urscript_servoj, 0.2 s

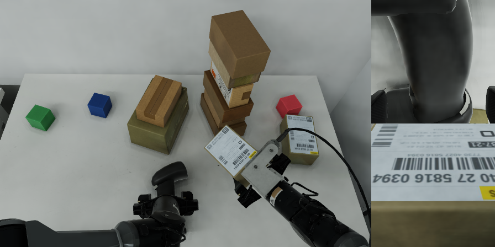R joints 18 72 -20 -23 -13 -10, 298 -184 110, 76 30 -58, 59 -69 41, 80. L joints -69 104 -57 50 47 71, 245 17 49, 59 3 -80, -7 100 -1, 78. Camera -19 -9 779, 55 -3 -83, -1 -100 3
servoj([0.3158, 1.2588, -0.3573, -0.3984, -0.2210, -0.1747]) # right
rq_move(38) # right
servoj([-1.2010, 1.8084, -0.9973, 0.8720, 0.8237, 1.2347]) # left
rq_move(42) # left

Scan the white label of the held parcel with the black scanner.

rq_move(149) # right
servoj([-1.1632, 1.8630, -0.9950, 0.9157, 0.7639, 1.1957]) # left
rq_move(43) # left
